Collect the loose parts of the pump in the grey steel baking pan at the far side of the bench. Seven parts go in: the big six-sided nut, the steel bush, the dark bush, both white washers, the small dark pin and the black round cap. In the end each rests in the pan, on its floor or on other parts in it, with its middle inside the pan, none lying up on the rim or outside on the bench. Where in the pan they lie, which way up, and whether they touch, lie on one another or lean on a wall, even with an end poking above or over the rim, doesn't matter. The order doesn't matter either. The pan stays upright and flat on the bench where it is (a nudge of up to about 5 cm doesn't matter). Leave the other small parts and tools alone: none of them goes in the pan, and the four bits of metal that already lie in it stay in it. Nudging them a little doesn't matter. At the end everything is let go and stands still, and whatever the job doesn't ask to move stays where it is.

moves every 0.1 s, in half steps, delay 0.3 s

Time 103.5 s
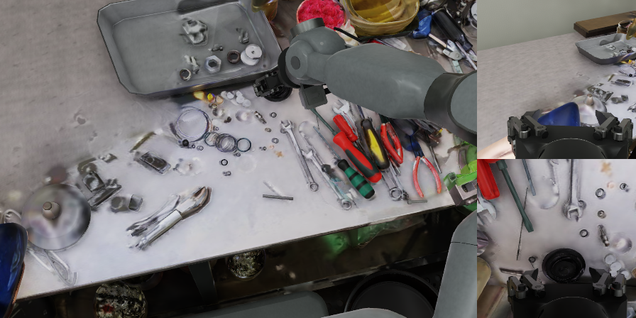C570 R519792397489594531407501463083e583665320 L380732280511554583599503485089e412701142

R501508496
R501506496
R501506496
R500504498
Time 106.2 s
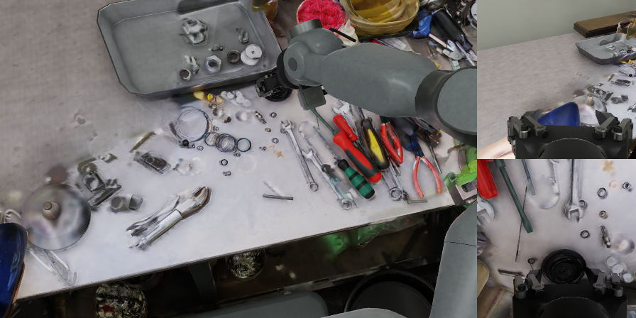C570 R519793397489594531407502463071e580662321 L380732280511554583599503485089e412701142

R510476487
R515446476500504502490
R518418468501510506490
R492408483501510508490
R468412500501510508490e496446481
R427434535503512508490e447470505
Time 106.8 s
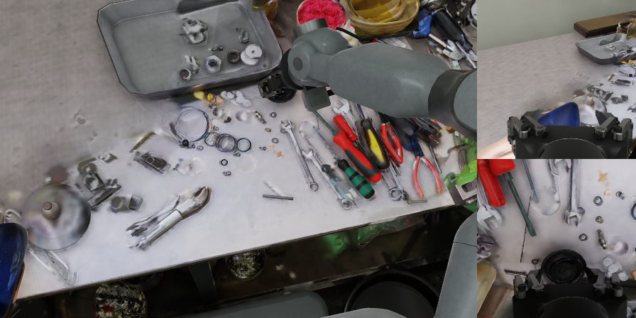C570 R521787393489594531407501464071e583658318 L380732280511554583599503485089e412701142

R402458558503512506490
R391498567503512506490
R393530563501512506490
R417558548499510506490
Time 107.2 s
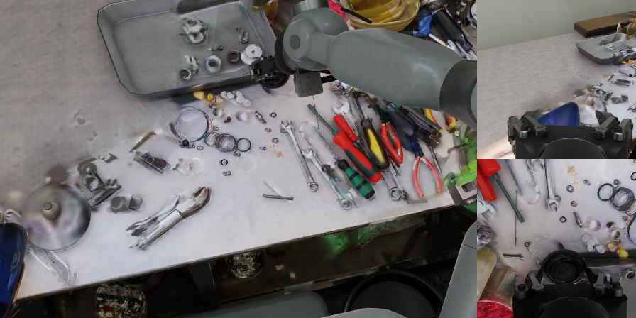C570 R513771396486593533404495473071e581651316 L380732280511554583599503485089e412701142

R435568536499510506490
R459568519499508504490
R473562509499506504490
R486544500
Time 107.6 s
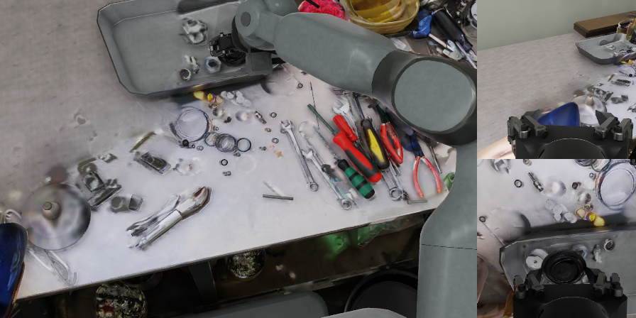C570 R494776409485592536402491482071e564659322 L380732280511554583599503485089e412701142

R496530498
R496514499e506520503
R498508500e506516503
R499506496
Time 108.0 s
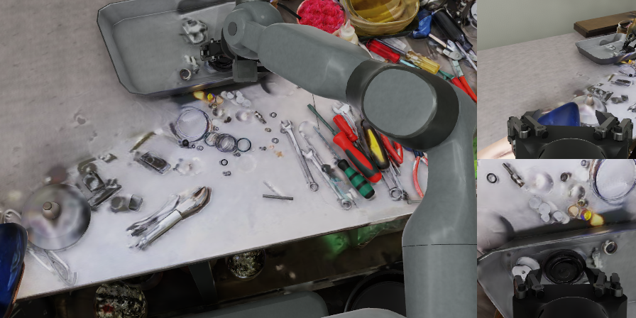C570 R490785411484592536402489486071e558668324 L380732280511554583599503485089e412701142

R504506499
R502504498
R502504498
R502504498
